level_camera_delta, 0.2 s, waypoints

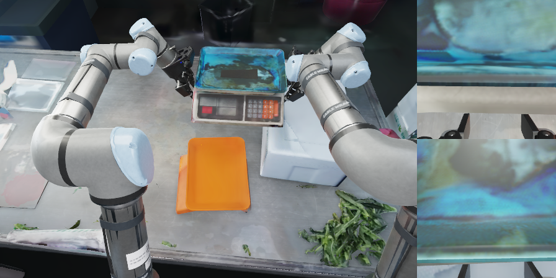R 266 721 696, -50 86 4, 10 1 99, 59. L -76 723 727, 50 86 -6, -9 -1 -100, 58. Camera 956, -2 83 56, 100 3 0

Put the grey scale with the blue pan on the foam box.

R518493501501499501501 L532494501501500498501
